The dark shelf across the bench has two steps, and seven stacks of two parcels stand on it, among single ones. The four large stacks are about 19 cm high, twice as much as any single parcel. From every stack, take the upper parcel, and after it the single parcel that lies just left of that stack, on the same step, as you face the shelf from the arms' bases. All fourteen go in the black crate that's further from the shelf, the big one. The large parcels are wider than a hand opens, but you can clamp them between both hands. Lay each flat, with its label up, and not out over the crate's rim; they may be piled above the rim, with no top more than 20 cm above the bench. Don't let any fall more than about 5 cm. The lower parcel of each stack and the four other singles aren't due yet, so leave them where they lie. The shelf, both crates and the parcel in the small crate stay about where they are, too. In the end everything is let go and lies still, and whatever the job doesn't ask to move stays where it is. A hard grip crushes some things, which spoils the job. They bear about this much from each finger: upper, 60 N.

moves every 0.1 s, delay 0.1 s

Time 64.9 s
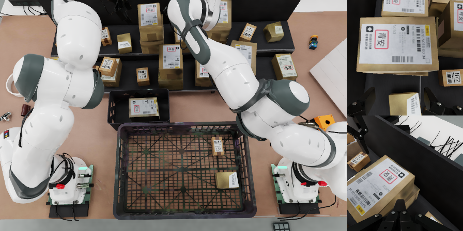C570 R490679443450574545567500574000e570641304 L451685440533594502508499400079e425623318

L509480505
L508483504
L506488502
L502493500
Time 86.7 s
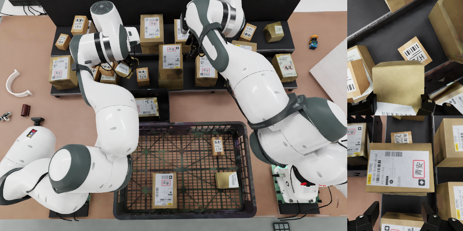C570 R514693396466594498496500600071e573623282 L447708379501600505585502447062e447634256

L499515404495529502490e458482420
L499516404495529503490
L500516404495529503490
L500517404496529504490
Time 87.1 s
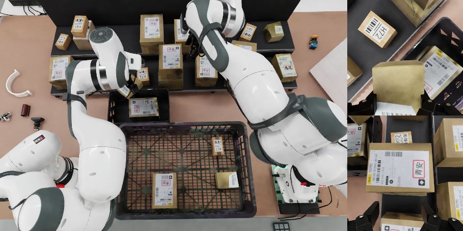C570 R514693396466594498496500600071e573623282 L451709353504600503566500425062e436632232

L499516405497528505490
L497516407498527506490
L495515409499525507490
L494515410500524507490
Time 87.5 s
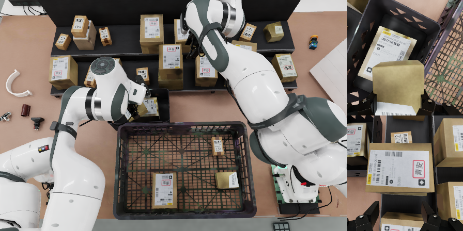C570 R514693396466594498496500600071e573623282 L458711325506600501542498409062e417633212

L492514410500522507490
L491514410500521507490
L489514411500517506490
L490514412501514506490
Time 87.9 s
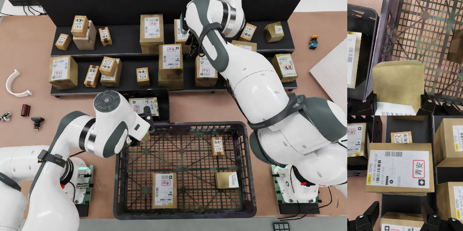C570 R514693396466594498496500600071e573623282 L461712298504600500517499401062e393639198

L489516413501510505490
L489518414501508505490
L489530423501505505490
L488543433502503505490
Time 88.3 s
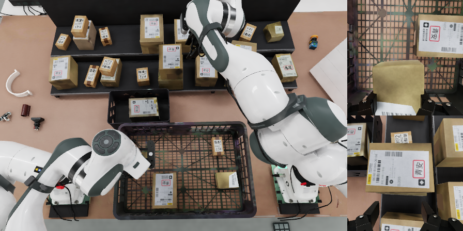C570 R514693396466594498496500600071e573623282 L463714270505600498503498400062e370646194

L487562451502501506490
L485576466503499506490e476517501
L486578487503498506490e493511499
L485575499503497506490
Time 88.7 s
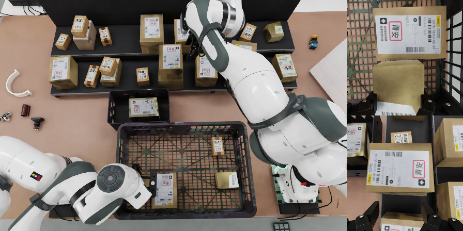C570 R514693396466594498496500600071e573623282 L464730255505600499498499400062e359653193

L484560503501496506490
L483549503500496506490
L483536502499496507490
L482528500498497508490
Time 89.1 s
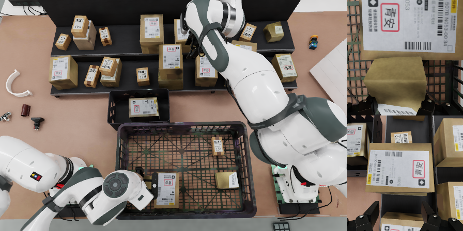C570 R514693396466594498496500600071e573623282 L465742256507600502499502400061e359656193

L482522499498497508490
L482520499498498508490
L482520498498498508490
L482520498498498508490
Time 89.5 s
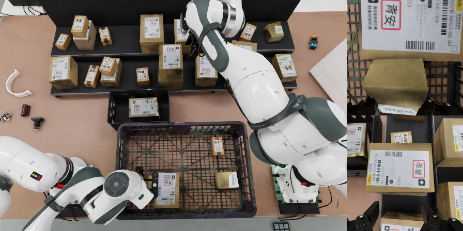C570 R514693396466594498496500600071e573623282 L464743256506600502500502400061e360656192

L484517497498498507490
L491509494498498504490
L496502493
L500499494
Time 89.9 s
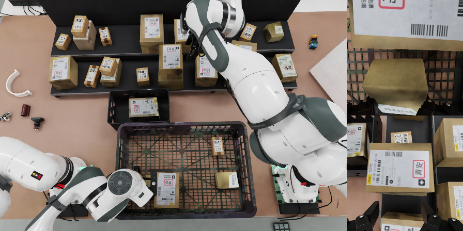C570 R514693396466594498496500600071e573623282 L460748256500600500501500400061e361655192

L501498496
L501497499
L501497501
L501497502
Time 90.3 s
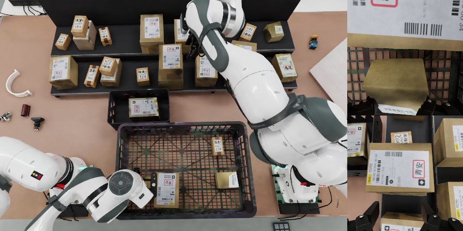C570 R514693396466594498496500600071e573623282 L460748255500600499502499400061e361654193

L500497502
L500498502
L499499502
L499499502
